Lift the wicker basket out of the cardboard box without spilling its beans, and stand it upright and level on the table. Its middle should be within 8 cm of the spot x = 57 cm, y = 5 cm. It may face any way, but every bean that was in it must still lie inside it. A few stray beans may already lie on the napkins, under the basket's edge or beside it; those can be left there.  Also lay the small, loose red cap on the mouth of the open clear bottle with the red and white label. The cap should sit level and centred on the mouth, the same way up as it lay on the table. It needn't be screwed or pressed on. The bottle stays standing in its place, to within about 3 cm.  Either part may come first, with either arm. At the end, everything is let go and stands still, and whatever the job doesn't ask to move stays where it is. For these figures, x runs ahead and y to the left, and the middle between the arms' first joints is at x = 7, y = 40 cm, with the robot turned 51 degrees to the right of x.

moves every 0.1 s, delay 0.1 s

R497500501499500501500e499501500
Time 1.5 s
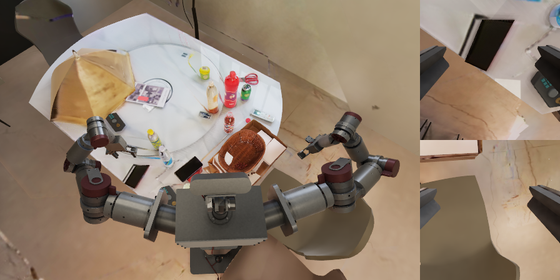C563 R615791382499595531576481562082e661748344 L383792376502600501600498503081e343745348

R489501503498501506500e497503501
R480502505495503511500e495507500
R472504506492505514500e492509503
R466504510491507517500e490511503
R463504513489509520500e489514501
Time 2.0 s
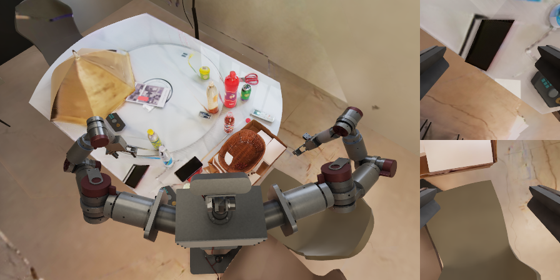C563 R607792384485596523582499558082e659750344 L383792376502600501600498503081e343745348

R463506515487510522500e488516500
R465508517487512522500e487517499
R468511518486513521500e486517498
R472515519485514520500e486517498
R476517519486514518500e486516497
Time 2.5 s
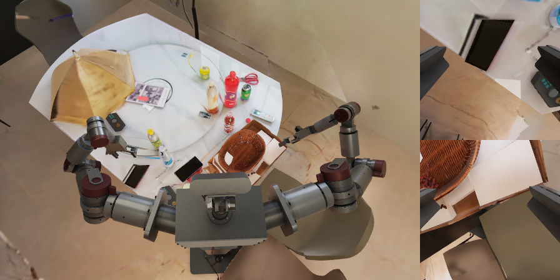C563 R590797392453588506584543533082e654758343 L383792376502600501600498503081e343745348

R480520517487514516500e487515496
R485520514488513513500e489513496
R489519511490510510500e490510497
R491515508493508508500e492508498
R494509504495505505500e495505499
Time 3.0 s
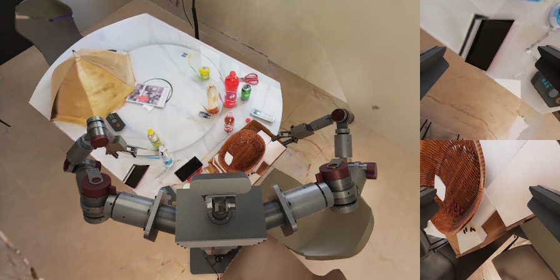C563 R583807399436577501577564504082e648764341 L383792376502600501600498503081e343745348

R496502501498501502500e498501501
R498499502
R498498502
R498498501
R498498501
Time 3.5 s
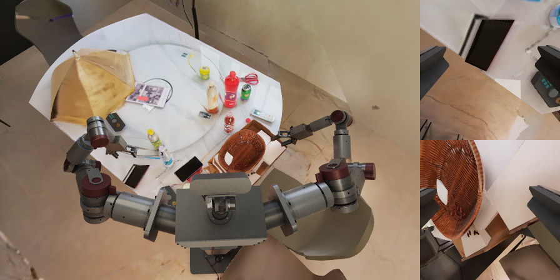C563 R582810400433574501574567498082e647765341 L383792376502600501600498503081e343745348

R498498502
R499499501
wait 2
R496502501500500501491
R492505501500500501491
R490507501500500501481
R490508501500500501486
R490508500500500501481
R490509500499500501488
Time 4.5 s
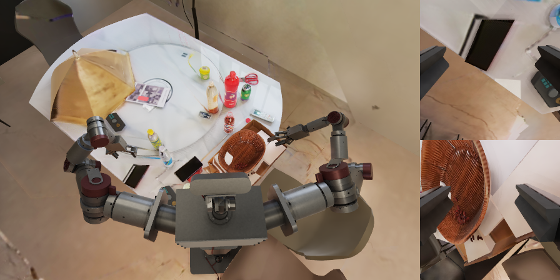C563 R578812401431572502572569498060e645767341 L383792376502600501600498503081e343745348

R491509500499500500484
R490508500500500500490
R490508501500500501490
R490509500500500501495
R491509500
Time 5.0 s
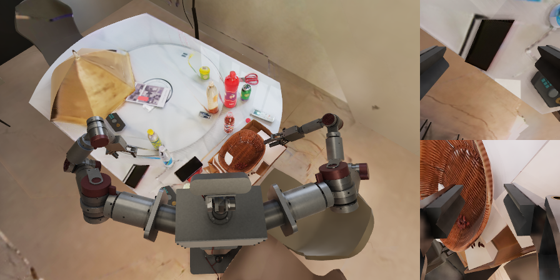C563 R573816402430572501572570498040e642769341 L383792376502600501600498503081e343745348

R491509500
R491509500
R491509499
R492508499
R493506500
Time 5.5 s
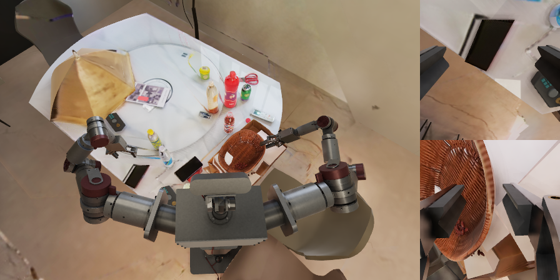C563 R568821402430572501572570498038e640771340 L383792376502600501600498503081e343745348

R495505500
R496504500
R498502500500500500462
R499501500500500500462
R500500500500500500476
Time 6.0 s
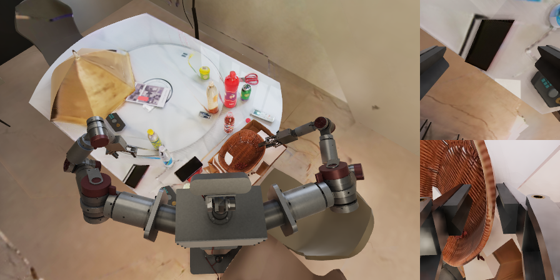C563 R567823401430572501572570498016e638772340 L383792376502600501600498503081e343745348

R500500499500500500494
R500500500500500500494
R500500500500500500494
R500496500
R500491500
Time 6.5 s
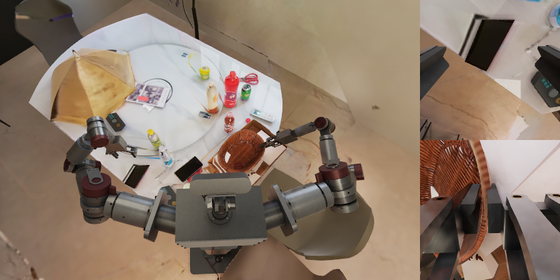C563 R567823401431572501572569498007e638772340 L383792376502600501600498503081e343745348

R500489500
R500488500
R500487501
R500487501
R501488500
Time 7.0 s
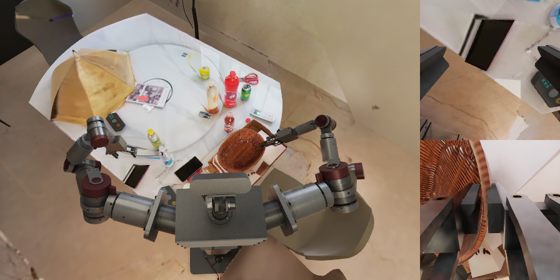C563 R566819401431572501572569498007e639771341 L383792376502600501600498503081e343745348

R500488500
R500488501
R500488501
R500493501
hold
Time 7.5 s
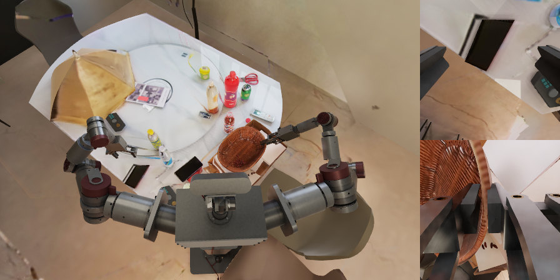C563 R566812401431572501572569498007e639770343 L383792376502600501600498503081e343745348

hold
hold
R494497500e497500503
R477490500e487502509
R456480501500499499494e474502518
R439470500502499498494e462501525
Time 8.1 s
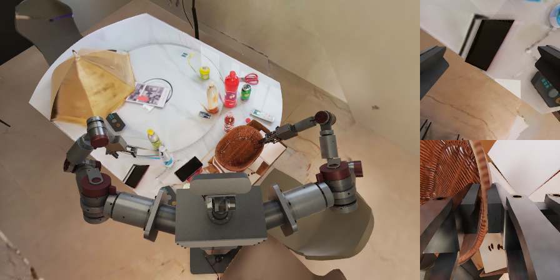C563 R560809401431573501573569496007e635770345 L383792376502600501600498503081e343745348

R430459500505500498494e455498527
R428453498506501499494e451495527
R432450496508501501494e451491525
R442452494508501502494e457489520
R455460493507502502494e466489516
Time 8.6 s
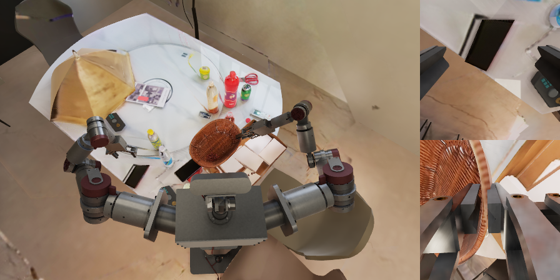C563 R527788399433574509574567499007e614768357 L383792376502600501600498503081e343745348

R473474495505501501494e479492509
R489489498e491496504
R497497500
hold
hold
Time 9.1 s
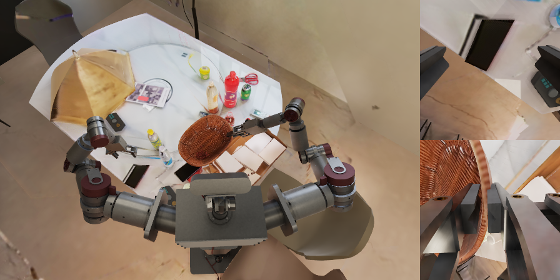C563 R517779398432572514573568502007e605765361 L383792376502600501600498503081e343745348

hold
R497501503499502501494e498501499
R489506512496507502494e493502498
R478513524493513503494e485503497
R469521533492518503494e478505494
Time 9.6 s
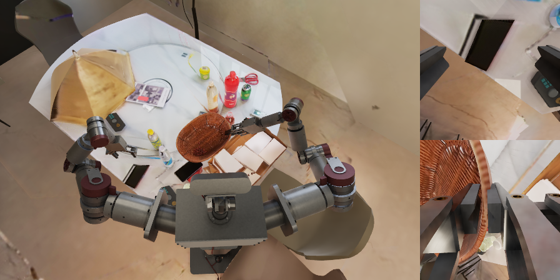C563 R515779400431571516571570496007e604766361 L383792376502600501600498503081e343745348

R465530538491521503494e473505492
R464540539491523502494e469505490
R464549536492523500494e466505487
R466555531495522499494e465504485
R469555524498520498494e466504483
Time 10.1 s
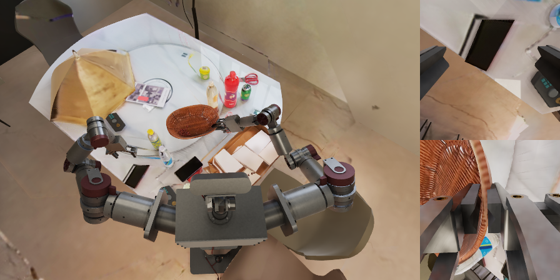C563 R496800423440573534556568453007e588768355 L383792376502600501600498503081e343745348

R472552516501516496494e467502483
R473544508504512496494e469500483
R475537501505508496494e474500483
R477528497505504497494e478499486
R483518496504502498494e485499489
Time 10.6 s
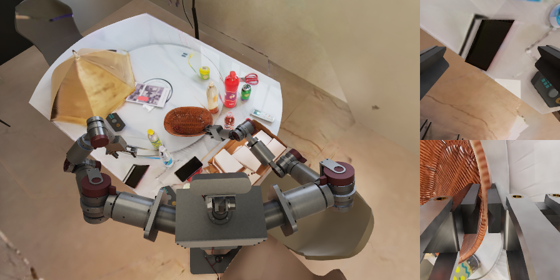C563 R483825430455574551546568442007e574769347 L383792376502600501600498503081e343745348

R489509497503501499494e491500493
R495504498e497500497
R498501499
hold
hold
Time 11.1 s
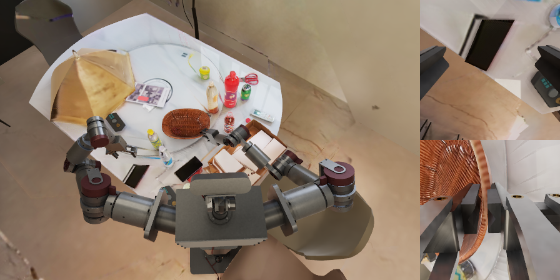C563 R479829429457573554546569444007e570769344 L383792376502600501600498503081e343745348

hold
R500505500e501501499
R500516500e501502498
R500518500e500502498
R500510499e500501498
R500502499
hold
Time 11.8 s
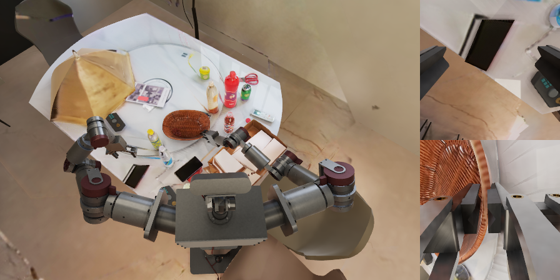C563 R479834429457572554546569444007e570769343 L383792376502600501600498503081e343745348

hold
hold
R500501500500500500526
R500500500500500500526
R500500500500500500520
R500500500500500500505
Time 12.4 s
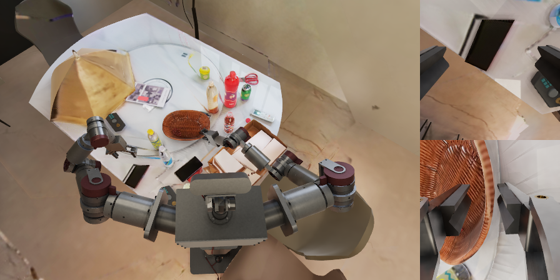C563 R479834429457572555546569444029e570770343 L383792376502600501600498503081e343745348

hold
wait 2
R502497498
R504494496
R505494494500500500506
R505493494500500500506
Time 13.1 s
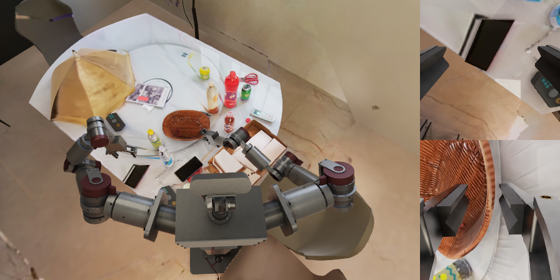C563 R479832427456572554546570445032e571771343 L383792376502600501600498503081e343745348

R506493494500500500506
R505492495e509503503
R504492496500500500505e509501506
R504490498
R503488500500500500505
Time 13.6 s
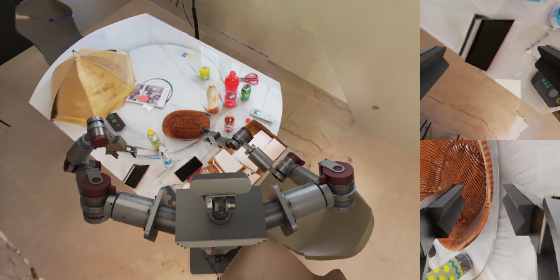C563 R481828424456572554546570445039e574773342 L383792376502600501600498503081e343745348

R502489500
R501489500500501500505
R501490500
R500494500e503498507
Re504498506
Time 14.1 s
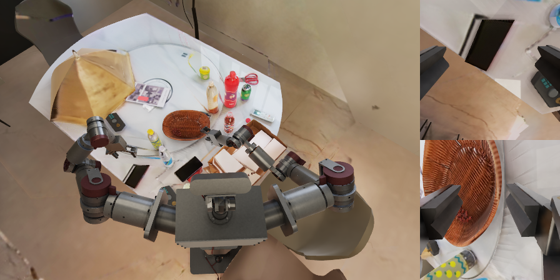C563 R482822424457572554546569444045e574772344 L383792376502600501600498503081e343745348

R501500502
hold
hold
R503499500500499499500e502500502
R510496502501497496500e504500503
R521491505502496493500e506499505
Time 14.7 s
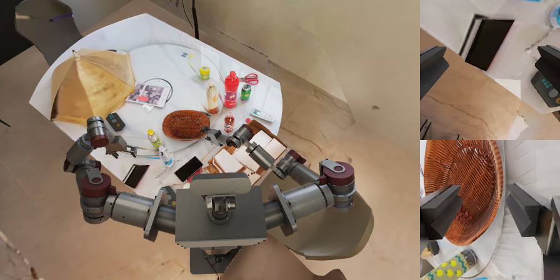C563 R483822424457573554548569445045e576772345 L383792376502600501600498503081e343745348

R531488507502494491500e509499507
R539485507502492488500e512499509
R547482506502491486500e513498510
R552480504503490485500e515498511
R555478502503489485500e517498511
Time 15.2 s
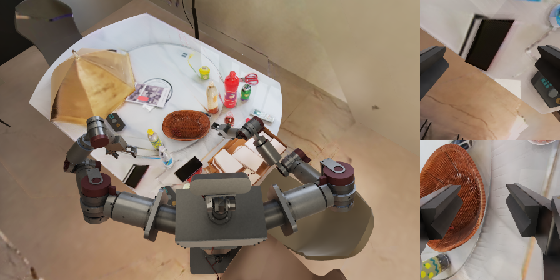C563 R502814427466578552570558458045e581771349 L383792376502600501600498503081e343745348

R556478499502489485500e517497511
R555479496501489486500e516496510
R552481494501489487500e515496509
R546484493501491488500e514497508
R538487493501492490500e512497507
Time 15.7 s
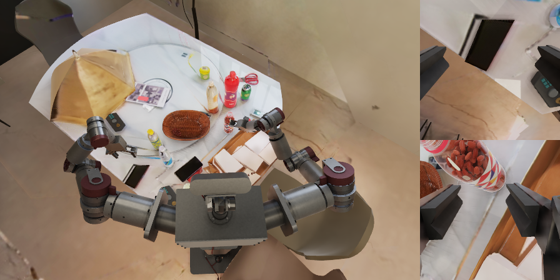C563 R531803425477584548591537479045e589770354 L383792376502600501600498503081e343745348

R529490494500494493500e509498505
R517494496500497496500e505498503
R506498498e502499501
hold
hold
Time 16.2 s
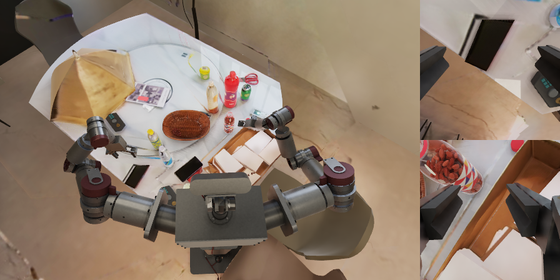C563 R541799423481586547595529486045e592769356 L383792376502600501600498503081e343745348

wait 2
R500500503e500499501
R502502508500498499500e500497503
R503504516500496497500e500496505
R505507523499494496500e499493507
R506509528500492496500e499492508
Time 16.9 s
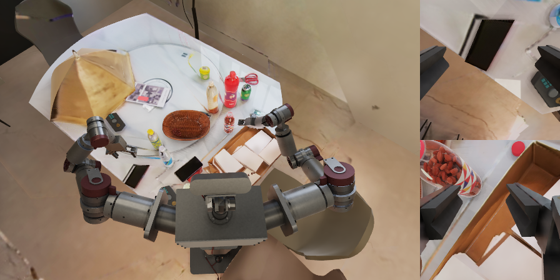C563 R542801427481587546596525492045e592768357 L383792376502600501600498503081e343745348

R508511531500491495500e500491509
R510514533499490494500e500488511
R512516534499490494500e499487512
R513518533500489494500e500487511
R513520530500488494500e500487511
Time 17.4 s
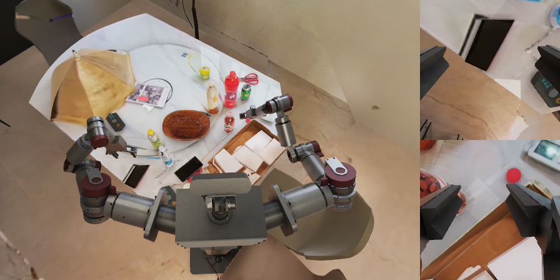C563 R546809444482589541598514512045e592762362 L383792376502600501600498503081e343745348

R514521527499487494500e500486511
R513521523499488494500e500486511
R512521518499489495500e500487509
R510519514500489496500e501489508
R508517510500490497500e501490506
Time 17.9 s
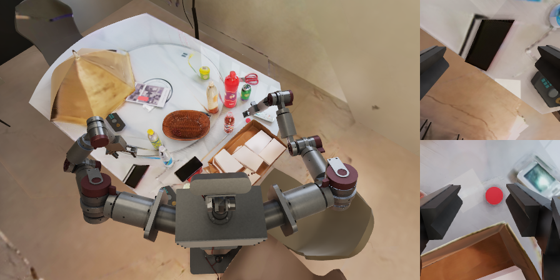C563 R553821456483592536593503536045e592755368 L383792376502600501600498503081e343745348

R507515507499492497500e500491506
R504510505499494498500e500492505
R502504504500497499500e500496503
R501501501e500500500
hold
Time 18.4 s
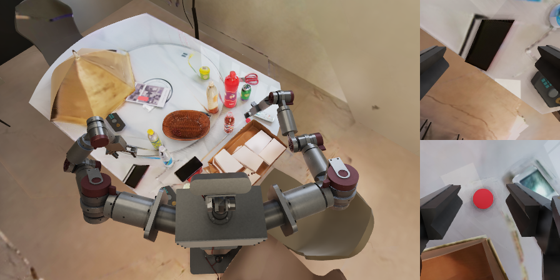C563 R555827459482593533589500546045e592752370 L383792376502600501600498503081e343745348

hold
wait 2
R498509501e499501499
R494527502501499501500e497503498
R491539501e496506496
R492533498e496504497
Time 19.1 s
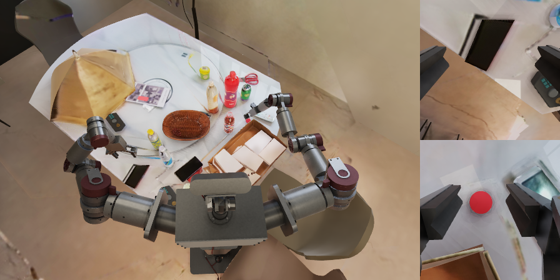C563 R555834460482592534588500547045e591752370 L383792376502600501600498503081e343745348

R496514499e498503498
R499502500
Re500504497
hold
hold
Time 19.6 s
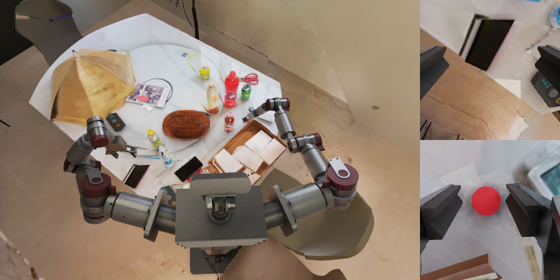C563 R553840460482592534588500547045e591753369 L383792376502600501600498503081e343745348

hold
hold
R499500500501500500460
R499500500501500500460
R500501499500500500468
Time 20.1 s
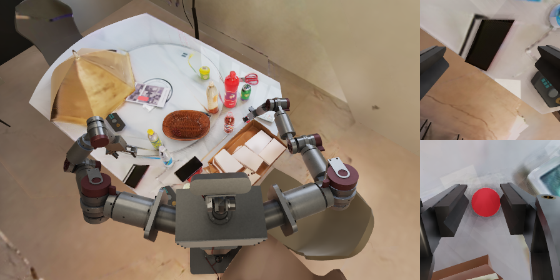C563 R553839460481592535588500547033e591753369 L383792376502600501600498503081e343745348

R500500500500500500473
R500500500500500500473
R500500500500500500473
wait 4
R498495500e500500500
R493482501501498501490e499499500
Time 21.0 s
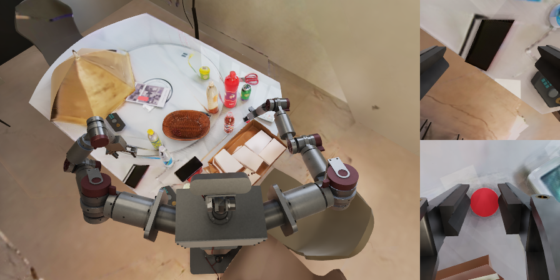C563 R553839460482592535588500547029e590753369 L383792376502600501600498503081e343745348

R487466501501496502490e497498501
R483452499501496502490e495495502
R482441496502495501490e495494502
R483435492503495501490e494494502
R487434487503495502490e494494502
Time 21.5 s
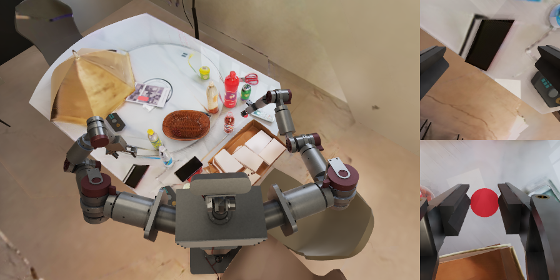C563 R546817458477591535585501553029e589751369 L383792376502600501600498503081e343745348

R491439482502495501490e494494502
R494445480502496501490e495493502
R496453481503497501490e495495501
R499466484e496496501
R500481490e498497501
